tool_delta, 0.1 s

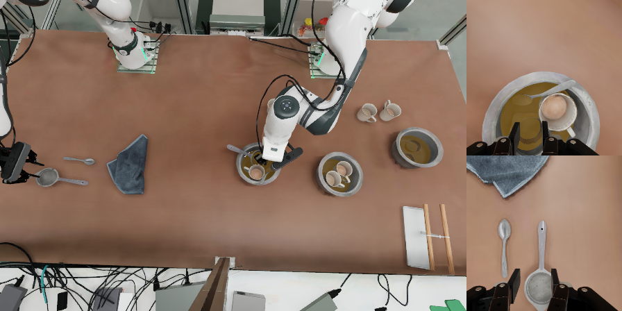R -731 847 232, 12 99 1, -14 3 -99, 42. L 140 894 287, 0 99 -13, -84 -7 -53, 30. Camera 1037, 0 95 32, 100 0 0

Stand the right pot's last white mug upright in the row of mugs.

R500500500500500500501 L498512523500498499499
